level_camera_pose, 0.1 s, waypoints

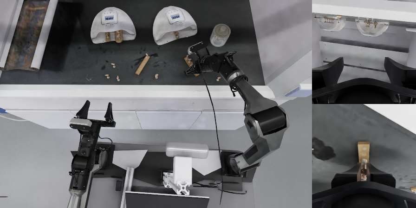R 176 815 446, -22 89 40, -89 -2 -45, 8. L -229 748 242, 14 5 99, -99 10 13, 86. Camera 852, 0 95 31, 100 0 0
R544704362478589540411498455008 L443687311514505599401510513086

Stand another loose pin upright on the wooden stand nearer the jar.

R543703362478588542411499454003
